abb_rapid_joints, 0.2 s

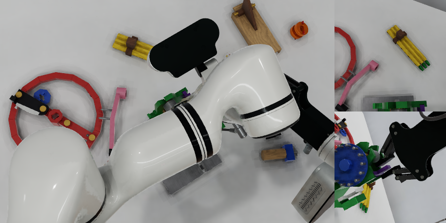R joints 6 88 -143 -91 68 -19 -90, 403 -119 167, 79 55 -28, 47 -24 85, 35. L joints -90 -116 127 51 -49 -89 -95, 397 -1 148, 29 14 -95, 44 -90 0, 14. Camera 165 64 935, 27 -3 -96, -11 -99 0
T_ROB_R: MoveAbsJ [6.1,87.8,-143.0,-90.5,68.5,-19.5,-90.2], vmax, fine, tool0;
T_ROB_R: g_MoveTo 35.1;
T_ROB_L: MoveAbsJ [-90.1,-116.1,126.7,50.6,-49.3,-88.5,-94.7], vmax, fine, tool0;
T_ROB_L: g_MoveTo 14.3;

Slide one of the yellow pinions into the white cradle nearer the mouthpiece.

T_ROB_R: MoveAbsJ [3.9,91.7,-129.3,-93.4,70.7,0.7,-104.8], vmax, fine, tool0;
T_ROB_R: g_MoveTo 6.3;
T_ROB_L: MoveAbsJ [-92.6,-112.9,124.3,55.4,-51.5,-94.2,-96.0], vmax, fine, tool0;
T_ROB_L: g_MoveTo 13.4;
